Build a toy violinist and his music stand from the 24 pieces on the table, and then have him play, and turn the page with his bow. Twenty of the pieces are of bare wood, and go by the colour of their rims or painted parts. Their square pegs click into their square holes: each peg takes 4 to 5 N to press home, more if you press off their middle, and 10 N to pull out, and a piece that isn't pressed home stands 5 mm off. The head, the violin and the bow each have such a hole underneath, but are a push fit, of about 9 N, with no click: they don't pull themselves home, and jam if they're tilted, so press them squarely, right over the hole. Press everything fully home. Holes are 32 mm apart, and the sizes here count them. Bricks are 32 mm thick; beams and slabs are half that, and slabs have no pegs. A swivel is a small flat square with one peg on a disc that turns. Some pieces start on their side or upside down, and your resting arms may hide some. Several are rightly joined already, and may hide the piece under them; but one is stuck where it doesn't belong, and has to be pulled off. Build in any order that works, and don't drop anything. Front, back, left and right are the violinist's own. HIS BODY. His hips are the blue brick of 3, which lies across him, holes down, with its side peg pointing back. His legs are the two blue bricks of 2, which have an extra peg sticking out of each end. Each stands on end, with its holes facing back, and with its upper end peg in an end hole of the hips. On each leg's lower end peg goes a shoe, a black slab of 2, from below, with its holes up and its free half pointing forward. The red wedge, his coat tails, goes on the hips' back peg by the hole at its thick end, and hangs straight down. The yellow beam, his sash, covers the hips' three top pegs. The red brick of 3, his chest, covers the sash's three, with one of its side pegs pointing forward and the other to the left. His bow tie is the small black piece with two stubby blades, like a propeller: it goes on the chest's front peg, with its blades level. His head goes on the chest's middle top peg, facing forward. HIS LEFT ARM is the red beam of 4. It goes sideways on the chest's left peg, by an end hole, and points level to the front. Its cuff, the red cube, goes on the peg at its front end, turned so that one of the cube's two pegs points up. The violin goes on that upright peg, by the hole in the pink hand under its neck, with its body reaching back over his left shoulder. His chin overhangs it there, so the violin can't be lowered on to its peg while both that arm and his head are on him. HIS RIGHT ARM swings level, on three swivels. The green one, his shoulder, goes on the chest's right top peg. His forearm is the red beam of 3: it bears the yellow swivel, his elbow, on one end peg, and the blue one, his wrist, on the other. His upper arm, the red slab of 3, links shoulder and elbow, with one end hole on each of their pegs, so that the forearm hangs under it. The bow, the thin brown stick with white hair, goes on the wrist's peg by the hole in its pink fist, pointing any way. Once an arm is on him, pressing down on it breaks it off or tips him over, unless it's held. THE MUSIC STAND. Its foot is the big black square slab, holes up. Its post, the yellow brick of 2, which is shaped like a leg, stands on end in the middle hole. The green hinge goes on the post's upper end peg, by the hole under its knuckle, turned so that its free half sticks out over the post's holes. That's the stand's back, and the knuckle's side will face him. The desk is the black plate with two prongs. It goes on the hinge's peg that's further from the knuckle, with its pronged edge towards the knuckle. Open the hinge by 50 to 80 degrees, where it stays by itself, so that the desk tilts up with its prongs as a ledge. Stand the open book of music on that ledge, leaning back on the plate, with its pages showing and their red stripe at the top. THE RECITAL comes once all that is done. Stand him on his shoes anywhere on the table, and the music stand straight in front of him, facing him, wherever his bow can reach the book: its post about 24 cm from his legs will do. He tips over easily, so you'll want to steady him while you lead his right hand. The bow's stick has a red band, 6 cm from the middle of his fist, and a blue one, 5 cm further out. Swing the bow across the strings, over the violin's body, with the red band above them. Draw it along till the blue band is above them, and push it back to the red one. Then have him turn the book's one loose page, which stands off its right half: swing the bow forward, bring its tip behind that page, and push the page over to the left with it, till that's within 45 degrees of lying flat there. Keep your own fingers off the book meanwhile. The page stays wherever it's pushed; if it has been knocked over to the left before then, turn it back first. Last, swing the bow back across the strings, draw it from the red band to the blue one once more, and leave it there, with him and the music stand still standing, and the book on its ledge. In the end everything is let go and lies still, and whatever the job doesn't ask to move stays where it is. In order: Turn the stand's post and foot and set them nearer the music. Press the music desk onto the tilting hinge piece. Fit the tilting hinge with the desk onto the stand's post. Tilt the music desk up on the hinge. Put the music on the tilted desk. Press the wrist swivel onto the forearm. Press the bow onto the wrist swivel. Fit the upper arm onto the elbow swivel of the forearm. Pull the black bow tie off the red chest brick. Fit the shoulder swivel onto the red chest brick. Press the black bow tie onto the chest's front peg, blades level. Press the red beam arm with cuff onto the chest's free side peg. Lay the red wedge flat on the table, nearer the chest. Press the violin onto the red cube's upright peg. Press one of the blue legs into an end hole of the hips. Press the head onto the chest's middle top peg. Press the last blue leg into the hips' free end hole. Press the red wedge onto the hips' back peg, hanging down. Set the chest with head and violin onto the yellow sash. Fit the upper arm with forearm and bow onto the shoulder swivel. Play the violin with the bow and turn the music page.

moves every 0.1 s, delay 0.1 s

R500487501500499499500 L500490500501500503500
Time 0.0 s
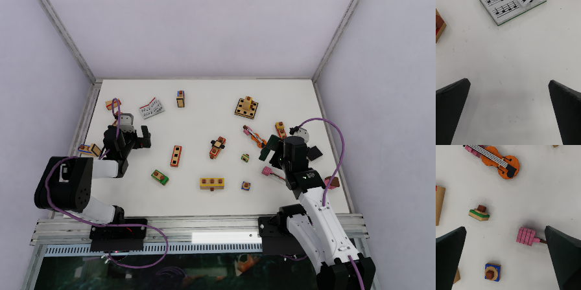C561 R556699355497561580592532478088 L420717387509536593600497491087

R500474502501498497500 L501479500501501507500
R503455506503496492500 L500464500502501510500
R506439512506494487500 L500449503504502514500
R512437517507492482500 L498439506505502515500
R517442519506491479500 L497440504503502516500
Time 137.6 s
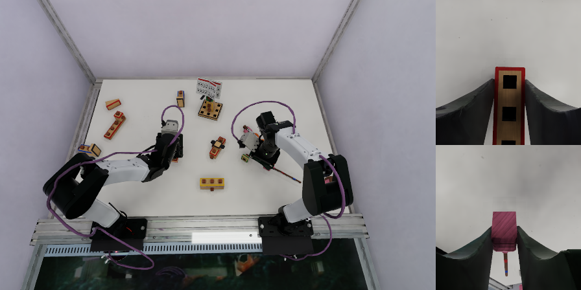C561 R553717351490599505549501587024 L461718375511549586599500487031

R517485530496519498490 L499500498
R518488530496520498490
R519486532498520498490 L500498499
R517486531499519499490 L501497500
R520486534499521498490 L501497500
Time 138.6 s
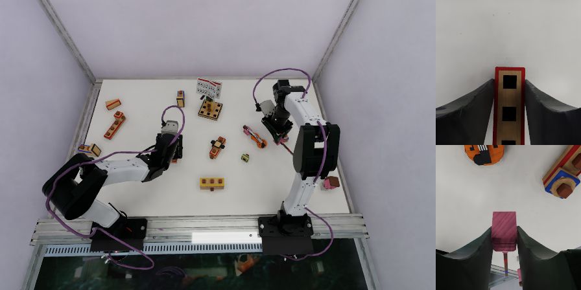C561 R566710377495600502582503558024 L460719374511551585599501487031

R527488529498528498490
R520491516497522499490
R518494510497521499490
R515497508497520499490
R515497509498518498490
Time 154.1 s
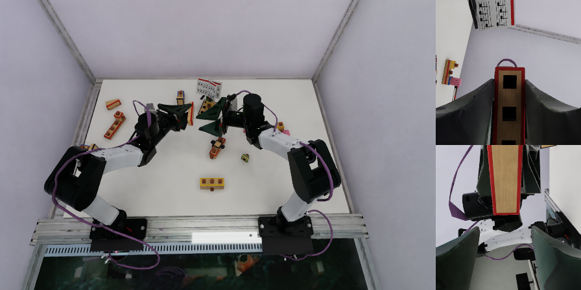C561 R486672373404513526508598483057 L477678392551509585491402516031

hold
R496502503
R492503506
R492503506
R491505507500500500500
R492505507
R491503507
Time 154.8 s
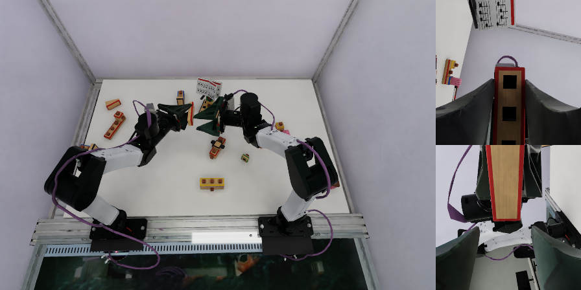C561 R484673374404512524508598483057 L477678392551509585491402516031

R490503506
R491502506
R491502507
R493503508
R495503508500503499500
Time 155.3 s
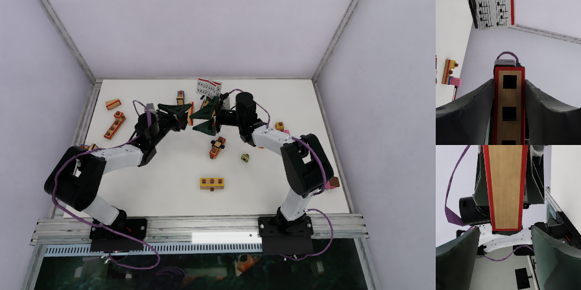C561 R480673374403512522508598483057 L477678392551509585491402516031

R498503507499503499500
R500503506499503499500
R500503505499503499500
R500504505499503499500
R500504505499503499500
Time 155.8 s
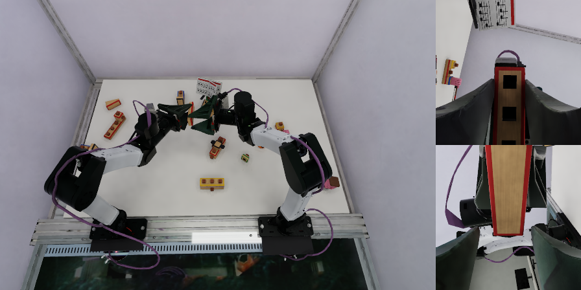C561 R479673375403512522508598484057 L477678392551509585491402516031

R500504504
R500504503
R500503502
R500502500
hold
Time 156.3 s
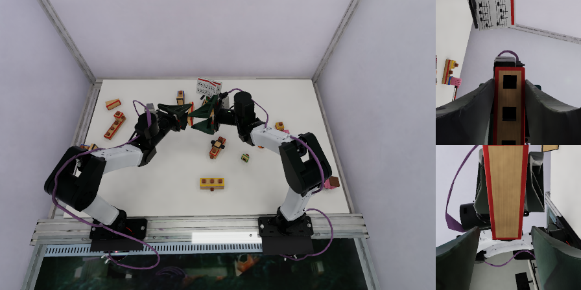C561 R479674376404512525508598483057 L477678392551509585491402516031

hold
hold
R501501500499500500460 L499500501
R502501501499500500460 L498500501
R502501501499500500460 L498500501
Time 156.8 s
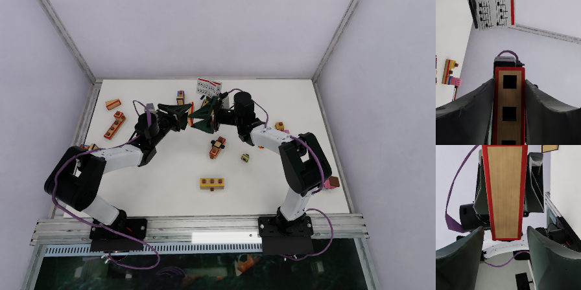C561 R479674376404513525508598483039 L477677392551509585491402516031

R502500501500500500471 L498501501
R502500500500500500471 L498501501
R502500500500500500471 L498501501
L498501501500500500524
L500501500500500500524
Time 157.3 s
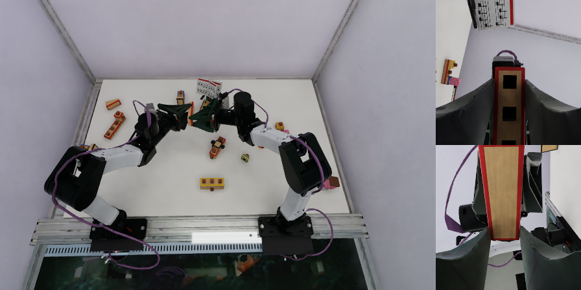C561 R479674376404513525508598483031 L477677392551509585491402516031

L500501500500501500523
hold
hold
L498501501
L498501502
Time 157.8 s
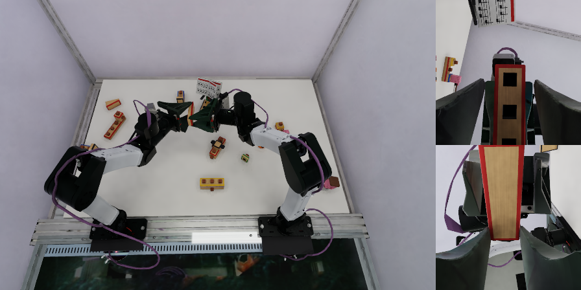C561 R479674376404513525509598482031 L478677391553509584491402516054

L498501502
L499500502
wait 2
L498500499
L497500497
L495500494
L494498491
L492494489
